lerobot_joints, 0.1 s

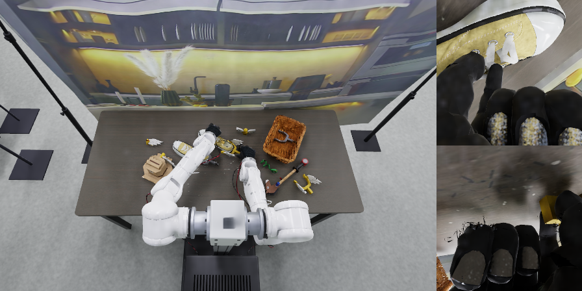R joints -92 -95 83 -78 -83 11 4, 505 -101 16, 35 65 -67, -86 51 4, 9, tips 14 -148 196, 10 -158 188, 2 -128 109, 15 -127 98, 24 -125 89. L joints 56 -81 -45 -61 86 -1 -25, 588 47 55, -1 -11 -99, 100 -9 0, 10, tips -6 151 185, -1 160 180, -18 123 105, -6 123 92, 0 126 80. Camera -151 42 1347, 47 -2 -88, 0 -100 2
{"right_j1.pos": -91.5, "right_j2.pos": -95.1, "right_j3.pos": 83.2, "right_j4.pos": -78.5, "right_j5.pos": -83.5, "right_j6.pos": 11.0, "right_j7.pos": 3.7, "right_grip.pos": 10, "right_thumb_x.pos": 14.2, "right_thumb_y.pos": -147.9, "right_thumb_z.pos": 196.3, "right_index_x.pos": 10.4, "right_index_y.pos": -158.2, "right_index_z.pos": 188.1, "right_middle_x.pos": 2.3, "right_middle_y.pos": -128.5, "right_middle_z.pos": 109.4, "right_ring_x.pos": 15.1, "right_ring_y.pos": -127.0, "right_ring_z.pos": 97.8, "right_little_x.pos": 24.3, "right_little_y.pos": -125.1, "right_little_z.pos": 89.4, "left_j1.pos": 56.0, "left_j2.pos": -80.6, "left_j3.pos": -45.1, "left_j4.pos": -61.2, "left_j5.pos": 86.4, "left_j6.pos": -1.1, "left_j7.pos": -25.1, "left_grip.pos": 11, "left_thumb_x.pos": -6.4, "left_thumb_y.pos": 151.4, "left_thumb_z.pos": 184.9, "left_index_x.pos": -1.4, "left_index_y.pos": 160.0, "left_index_z.pos": 180.1, "left_middle_x.pos": -18.1, "left_middle_y.pos": 122.7, "left_middle_z.pos": 104.8, "left_ring_x.pos": -6.0, "left_ring_y.pos": 122.8, "left_ring_z.pos": 92.4, "left_little_x.pos": -0.3, "left_little_y.pos": 125.9, "left_little_z.pos": 80.1}

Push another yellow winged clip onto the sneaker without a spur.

{"right_j1.pos": -90.9, "right_j2.pos": -95.7, "right_j3.pos": 82.6, "right_j4.pos": -77.8, "right_j5.pos": -84.0, "right_j6.pos": 11.4, "right_j7.pos": 3.4, "right_grip.pos": 0, "right_thumb_x.pos": 13.6, "right_thumb_y.pos": -148.1, "right_thumb_z.pos": 196.3, "right_index_x.pos": 10.3, "right_index_y.pos": -158.3, "right_index_z.pos": 188.2, "right_middle_x.pos": 2.3, "right_middle_y.pos": -128.5, "right_middle_z.pos": 109.4, "right_ring_x.pos": 15.1, "right_ring_y.pos": -127.0, "right_ring_z.pos": 97.8, "right_little_x.pos": 24.3, "right_little_y.pos": -125.1, "right_little_z.pos": 89.4, "left_j1.pos": 56.2, "left_j2.pos": -80.7, "left_j3.pos": -44.9, "left_j4.pos": -60.7, "left_j5.pos": 86.2, "left_j6.pos": -1.4, "left_j7.pos": -25.5, "left_grip.pos": 11, "left_thumb_x.pos": -6.4, "left_thumb_y.pos": 151.3, "left_thumb_z.pos": 184.9, "left_index_x.pos": -1.4, "left_index_y.pos": 160.0, "left_index_z.pos": 180.1, "left_middle_x.pos": -18.1, "left_middle_y.pos": 122.7, "left_middle_z.pos": 104.8, "left_ring_x.pos": -6.1, "left_ring_y.pos": 122.9, "left_ring_z.pos": 92.4, "left_little_x.pos": -0.3, "left_little_y.pos": 125.9, "left_little_z.pos": 80.1}
